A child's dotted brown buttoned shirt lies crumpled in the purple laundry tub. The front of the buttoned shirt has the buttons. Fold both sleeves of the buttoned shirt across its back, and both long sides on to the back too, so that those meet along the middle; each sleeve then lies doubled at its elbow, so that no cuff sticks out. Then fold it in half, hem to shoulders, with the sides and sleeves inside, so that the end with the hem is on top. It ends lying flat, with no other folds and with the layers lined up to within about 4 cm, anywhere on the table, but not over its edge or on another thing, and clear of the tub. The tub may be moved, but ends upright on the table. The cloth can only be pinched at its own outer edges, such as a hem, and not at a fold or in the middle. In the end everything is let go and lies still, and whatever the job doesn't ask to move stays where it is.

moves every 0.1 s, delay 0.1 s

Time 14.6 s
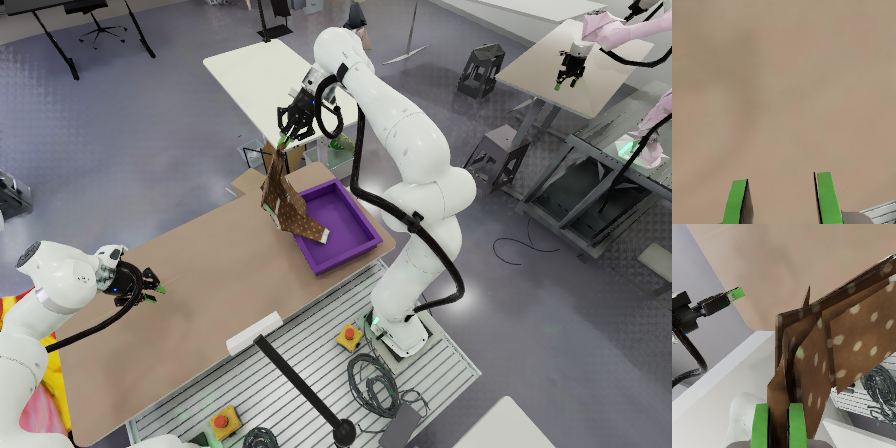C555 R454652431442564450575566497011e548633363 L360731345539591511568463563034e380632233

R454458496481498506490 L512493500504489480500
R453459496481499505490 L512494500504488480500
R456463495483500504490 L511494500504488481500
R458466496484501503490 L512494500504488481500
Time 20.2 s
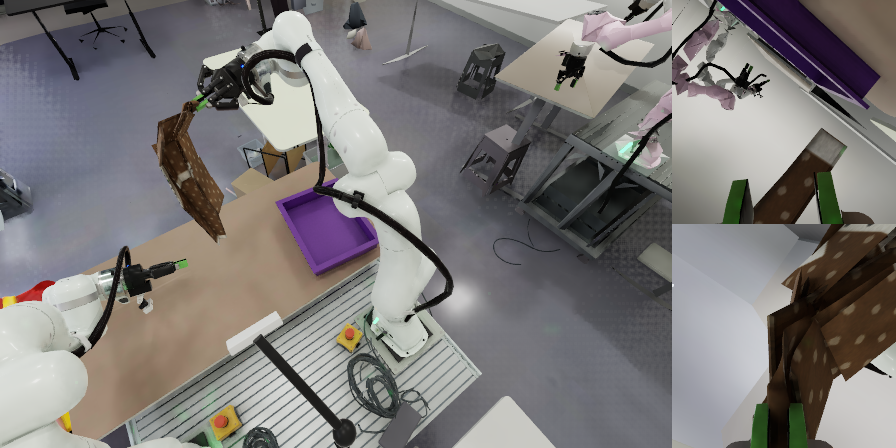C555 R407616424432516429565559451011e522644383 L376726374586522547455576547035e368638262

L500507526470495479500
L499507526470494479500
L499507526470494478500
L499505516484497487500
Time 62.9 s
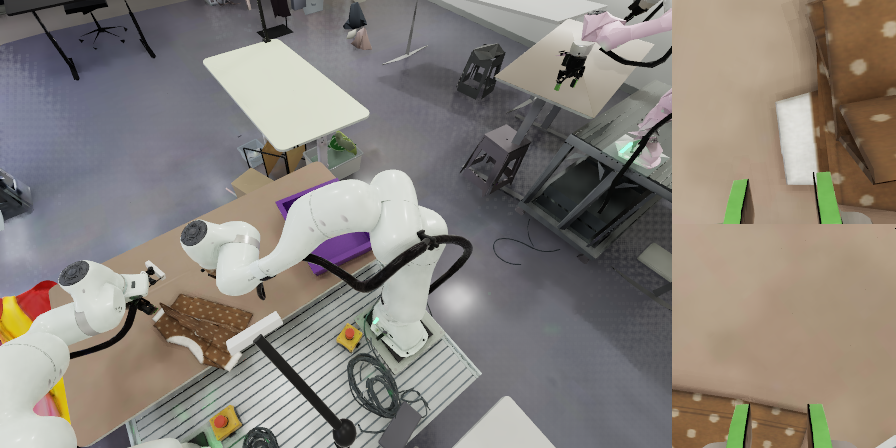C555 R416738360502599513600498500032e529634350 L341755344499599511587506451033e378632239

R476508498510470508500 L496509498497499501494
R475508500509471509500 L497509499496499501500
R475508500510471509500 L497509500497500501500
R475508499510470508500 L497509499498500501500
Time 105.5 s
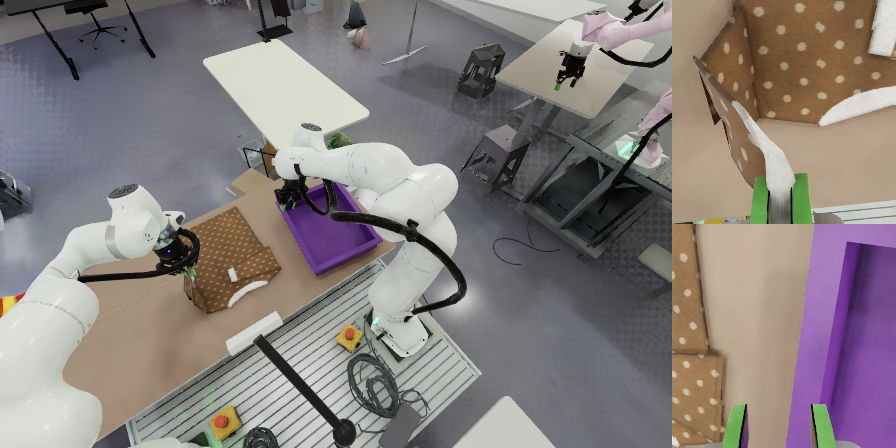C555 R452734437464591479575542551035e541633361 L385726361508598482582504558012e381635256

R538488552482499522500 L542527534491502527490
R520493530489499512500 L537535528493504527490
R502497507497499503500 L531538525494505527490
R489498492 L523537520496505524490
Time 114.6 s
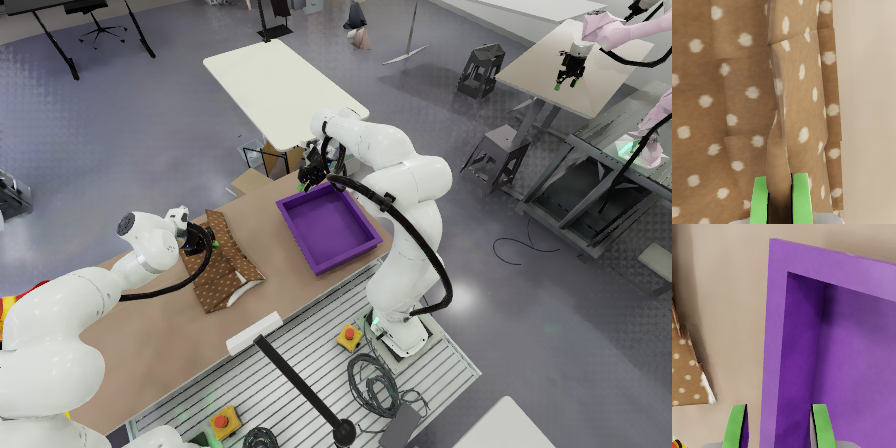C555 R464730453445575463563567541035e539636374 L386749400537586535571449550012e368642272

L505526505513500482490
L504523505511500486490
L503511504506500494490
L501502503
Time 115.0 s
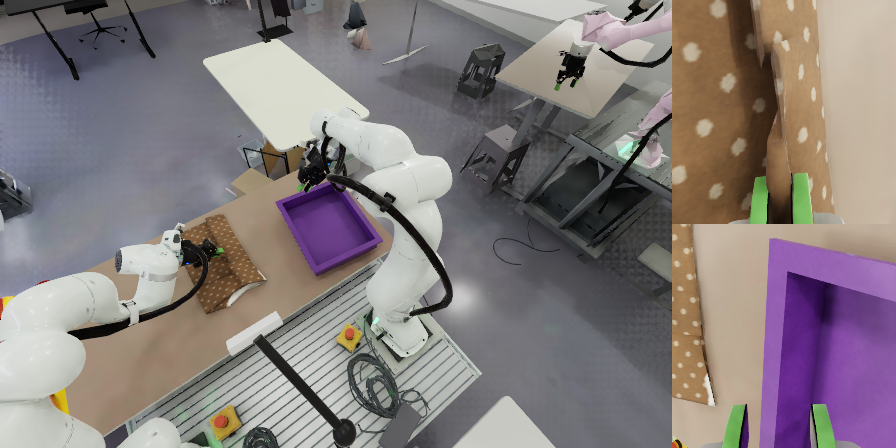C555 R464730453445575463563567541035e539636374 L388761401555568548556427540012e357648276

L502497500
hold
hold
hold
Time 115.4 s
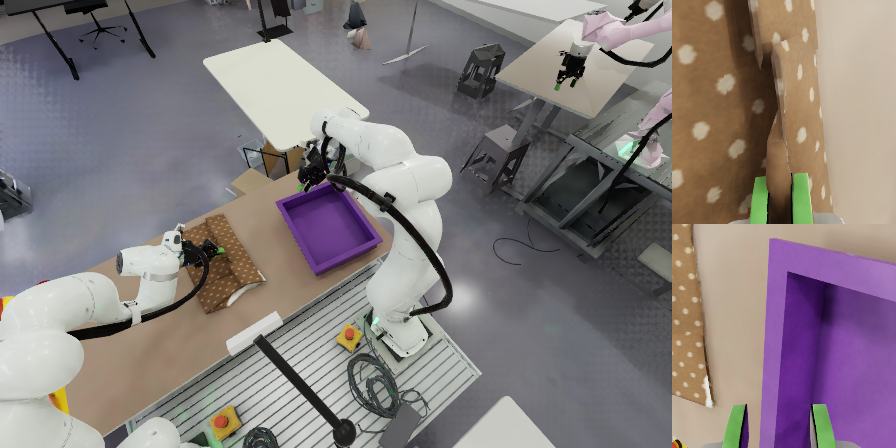C555 R464730453445575463563567541035e539636374 L388761401555568549556427539012e356649277

hold
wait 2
R478506485504500496500 L500500500500500500523
R456511470507500493500 L499499500500500500523
R442514459509501491500 L498498499500500500523
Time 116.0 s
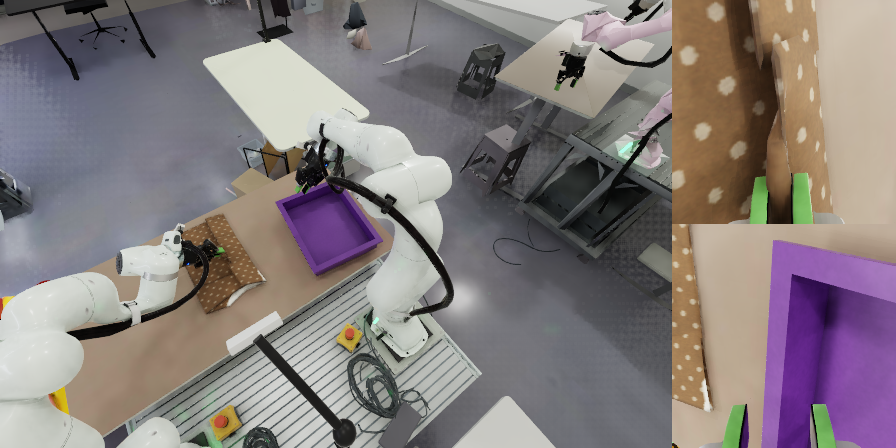C555 R458732449447577465564563543035e539635372 L388761401555568549556427539017e356649277

R448513464509502492500 L498498499500500500513
R454513469509502492500 L490483491
R450513466509501492500 L480468483
R448513465508501492500 L463468473501508504500
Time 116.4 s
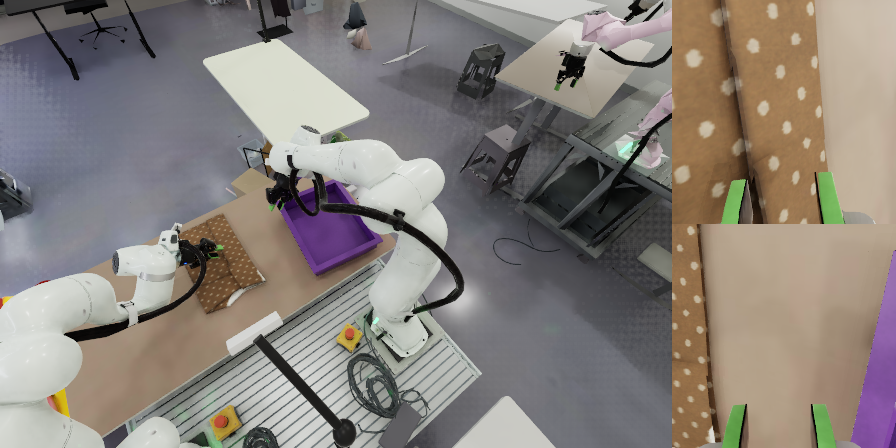C555 R435737433457587477572549549035e535634365 L385756400555568549556427539035e356647274

R449514468508501492500 L454480470503515508500
R449514470509501492500 L444492470504518510500
R447513468509501492500 L441491470505518511500
R448513468508502492500 L442489469504518511500
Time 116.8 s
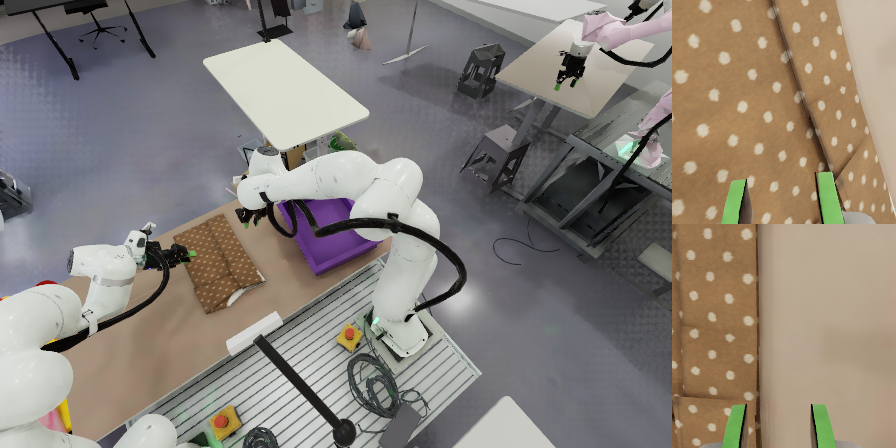C555 R413743417467594488577534554035e526637365 L363748388555573541572434521035e359641263

R448513469508502491500 L442488469504518511500
R447512469509501491500 L441489469504518511500
R447512468509501491500 L442490469504518511500
R447512469509501492500 L443489470504518511500
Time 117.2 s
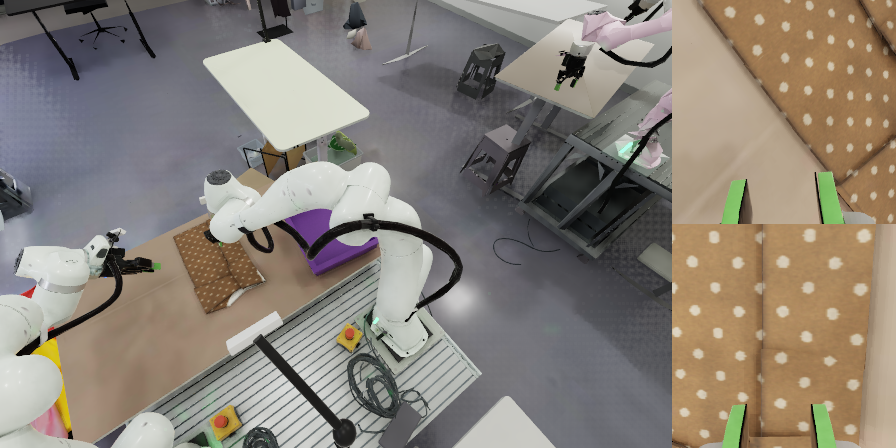C555 R391748402479598501581517556035e511644366 L337744375551580532585447496035e357639259

R447512470509502492500 L441489470505518511500
R451515472507502493500 L440490470505518511500
R455517475506501493500 L441491471504518511500
R463522481503500496500 L468494485502511506500
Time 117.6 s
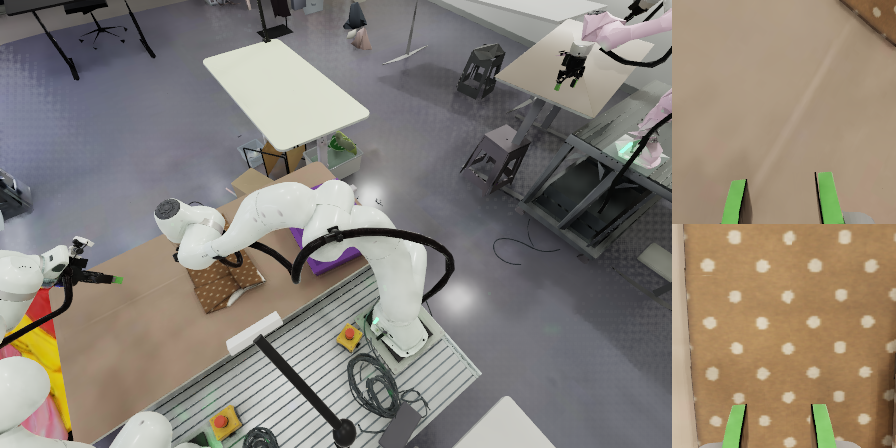C555 R370754388489599511583502556035e493657364 L311740361543586525588465469035e353640256

R467525482 L494498497
R484515492 L506501503
R496503500
R502496503 L499498499
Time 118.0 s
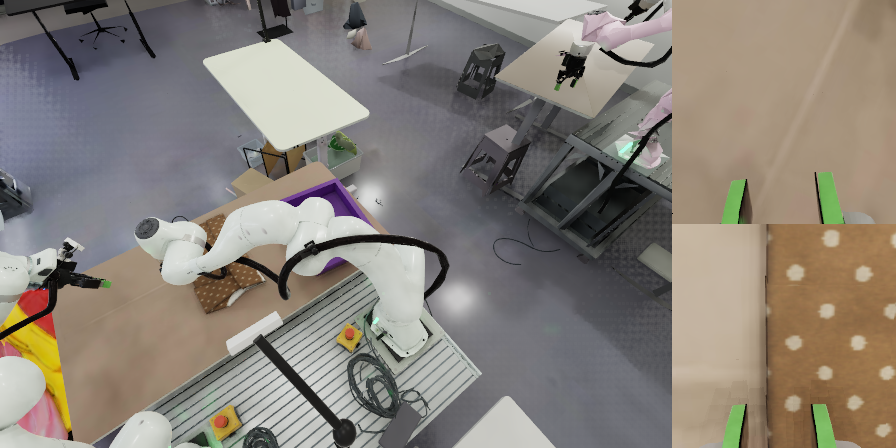C555 R359762382491599513583500556035e482669362 L306739359542588523587468463035e351641256

hold
R500503500
hold
hold
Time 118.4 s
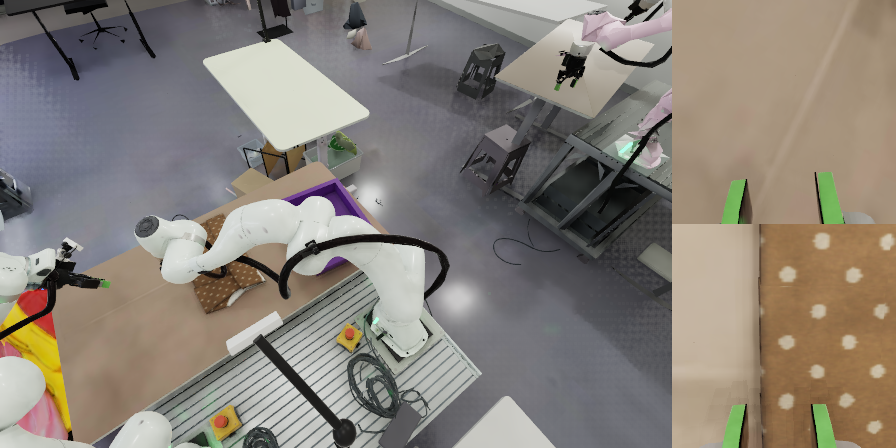C555 R360761382492599513583500556035e482669362 L306739359542587524587468463035e351641256

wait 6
R500503499
R499506499
R498508499
R498504500
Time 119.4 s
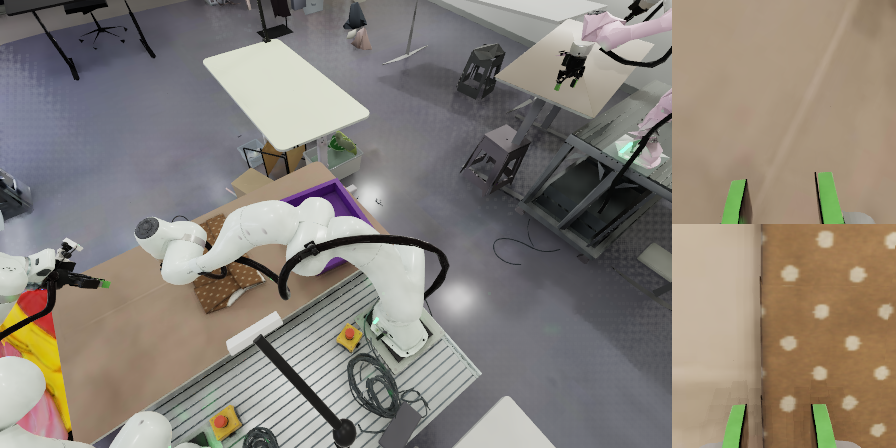C555 R359763382492599513583499556035e482670362 L306739359542587524587468463035e351641256

R498504500
R498505499
R498508499
R498507500
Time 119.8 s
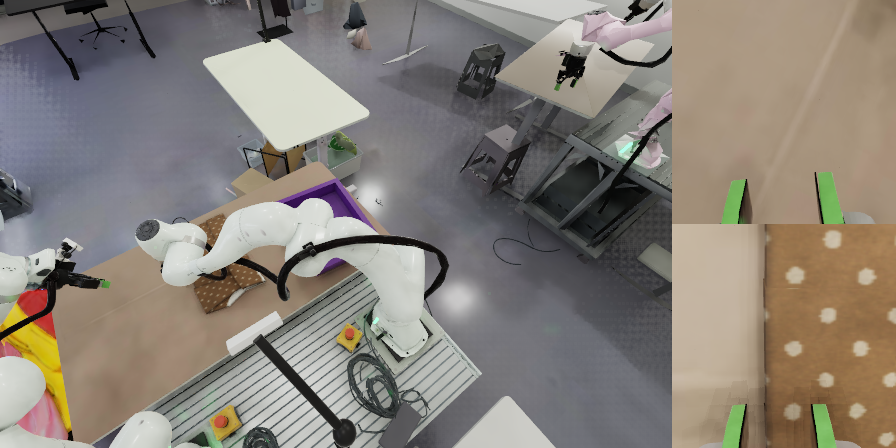C555 R359765382492599513583499556035e481671362 L306739359542587524587468463035e351641256

R499506501
R500505501
R500506500
R500507500
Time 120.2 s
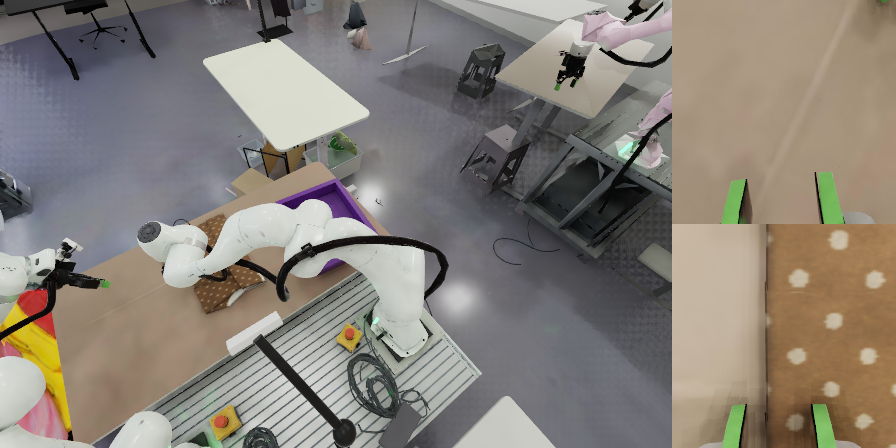C555 R358768382492599513583499556035e480672362 L306739359542587524587468463035e351641256

R500500500
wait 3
R500499500
R500497500
R500497500500500500465
R500498500500500500465
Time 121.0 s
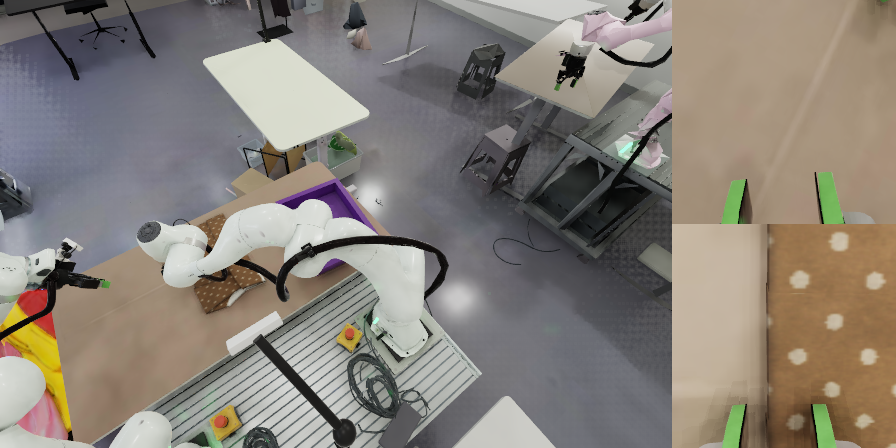C555 R358767382492599513583499556034e480672362 L306739359542587524587468463035e351641256

R501499500500500500469
R501499500500500500478
R501499500500500500487
R501499500500500500489
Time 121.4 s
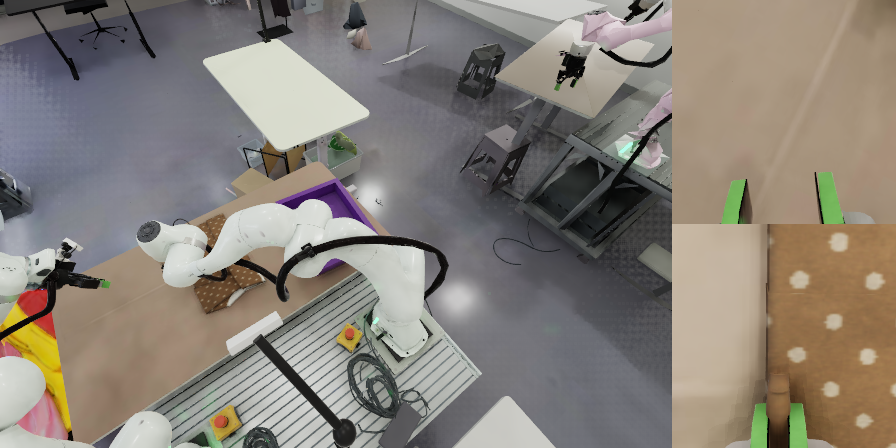C555 R358767382492599513583499556012e480672362 L306739359542587524587468463035e351641256

R501500500500500500489
R500500500500500500489
hold
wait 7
R508477505
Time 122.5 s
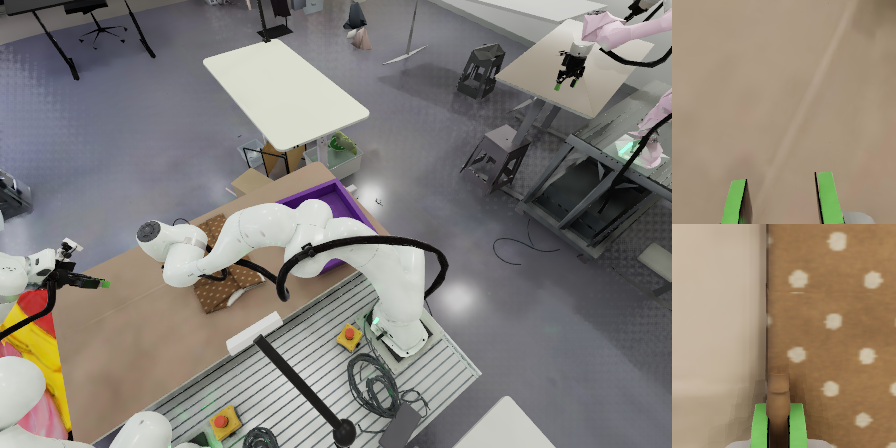C555 R358767382492599513583499556012e481671362 L306739359542587524587468463035e351641256

R516453511
R528443517498500501490
R533454518496499503490
R537471523494499508490
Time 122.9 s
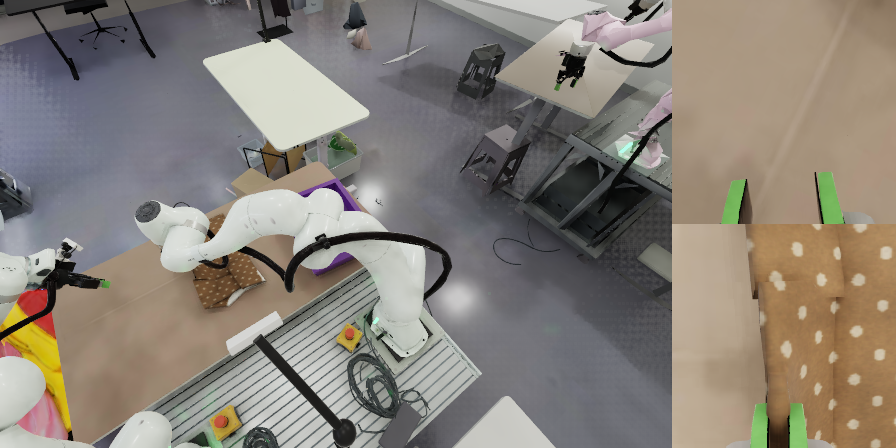C555 R366748388490599512583502556012e490660363 L306739359542587524587468463035e351641256

R540474526492500511490
R546488527489500516490
R545502526487499519490
R530525517486499521490
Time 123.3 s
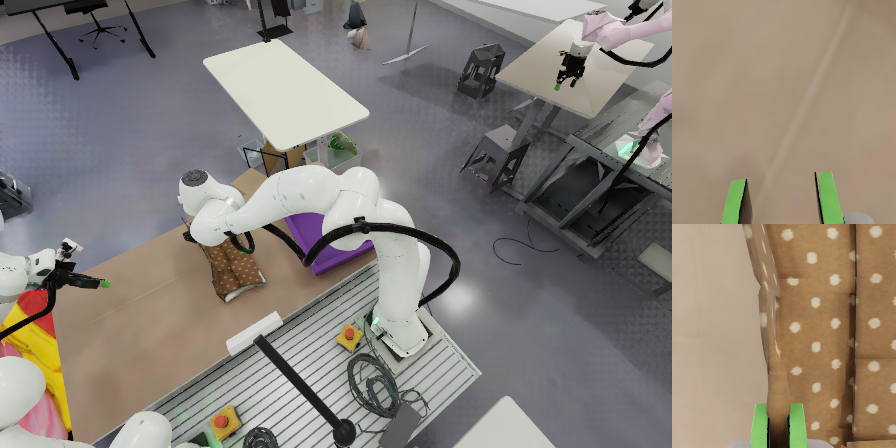C555 R382739399472596499581524554012e509644366 L306739359542587524587468463035e351641256

R513532506485499520490
R500523498491499513490
R498520499492500513490
R497509496494500509490
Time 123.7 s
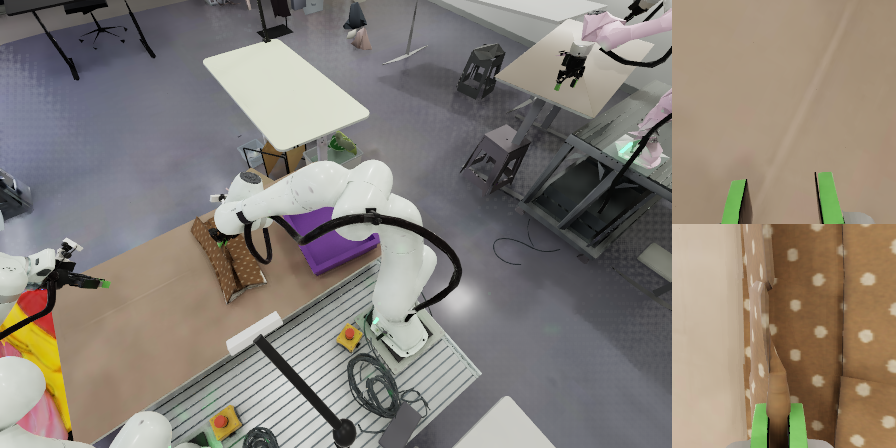C555 R388750403450585484571551548012e515642370 L306739359542587524587468463035e351641256

R499521499491500513490
R498515500494500509490
R496516499494500511490
R495518497493500511490
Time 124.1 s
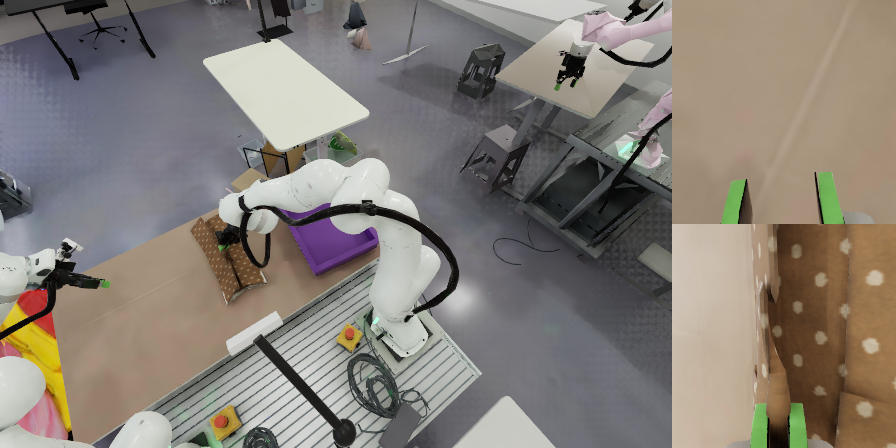C555 R387756402438574475562566542012e513645376 L306739359542587524587468463035e351641256

R496513497495500508490
R499506503499500503490
R498495498
R500498497
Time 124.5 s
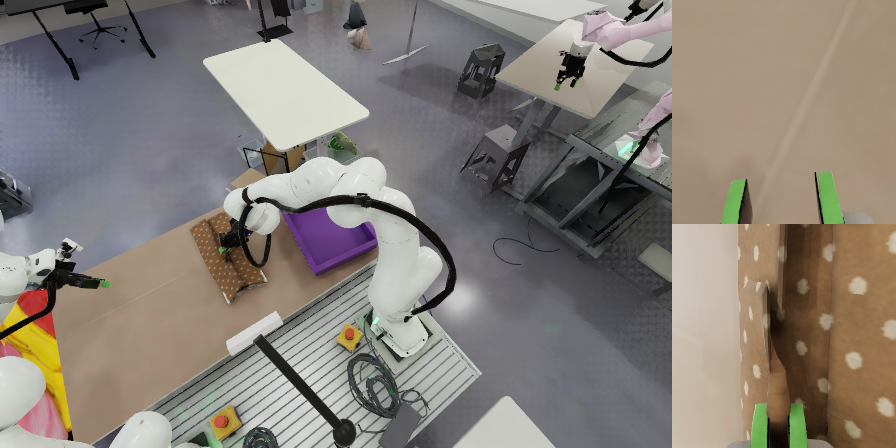C555 R386760402432567472556573539012e512647381 L306739359542587524587468463035e351641256

R502502500
hold
hold
hold
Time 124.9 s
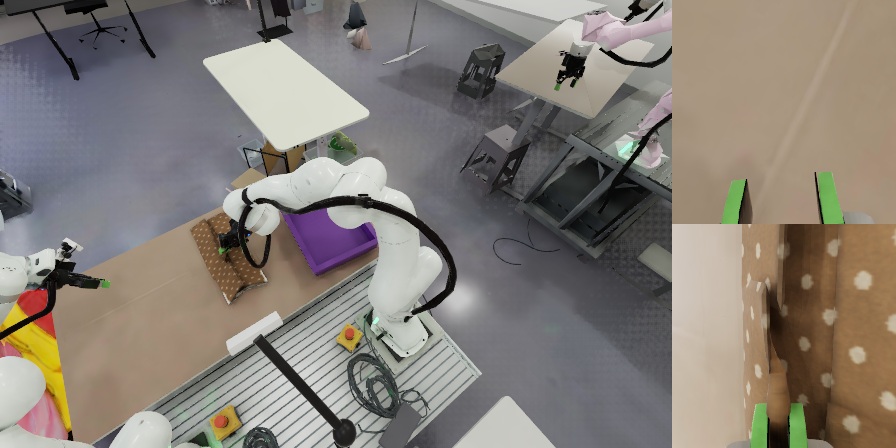C555 R386760401432568472556573539012e512647380 L306739359542587524587468463035e351641256

hold
hold
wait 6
R501499501500500500524 L514504524502505503500
R501499501500500500524 L528507548504510507500
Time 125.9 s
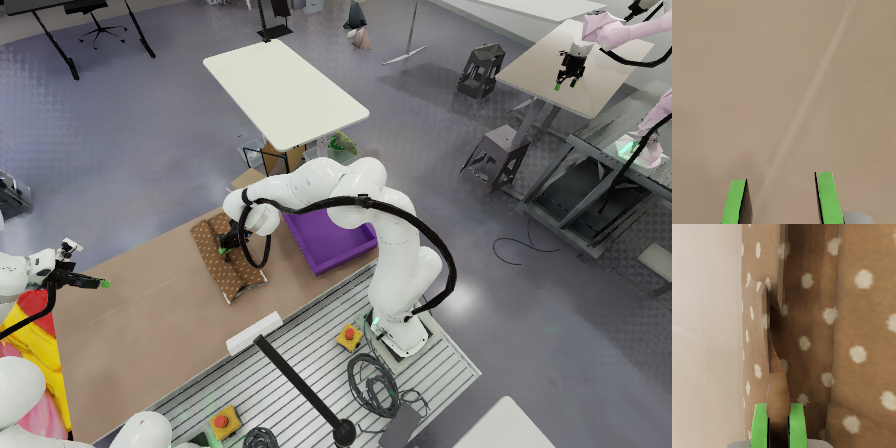C555 R386760401432568472556573539012e512647380 L307739360542588524587469461035e351641257

R502498501500500500523 L536510563503511509500
R502497500500500500514 L530510557503510508500
R513482506499500500505 L525508553503510507500
R524467511 L528508555503510508500
